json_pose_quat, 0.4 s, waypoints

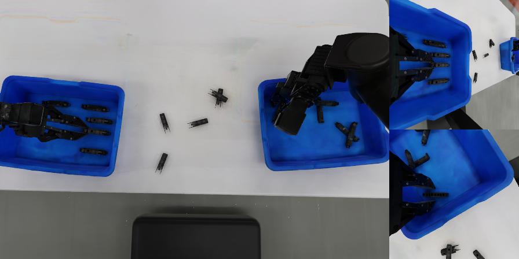R 491 -234 18, -7 4 -100, 44 90 0, 34. L 413 317 23, -5 -62 -78, -100 9 0, 14. Camera 300 8 851, 14 0 -99, 2 -100 0
{"right": {"position": [0.491, -0.234, 0.018], "rotation": [0.039, -0.227, -0.973, -0.009], "gripper": 0.034}, "left": {"position": [0.413, 0.317, 0.023], "rotation": [0.244, 0.636, -0.697, 0.225], "gripper": 0.014}}

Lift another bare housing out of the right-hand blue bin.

{"right": {"rotation": [0.040, -0.224, -0.974, -0.009], "gripper": 0.000}, "left": {"position": [0.413, 0.315, 0.023], "rotation": [0.185, 0.652, -0.715, 0.172], "gripper": 0.012}}
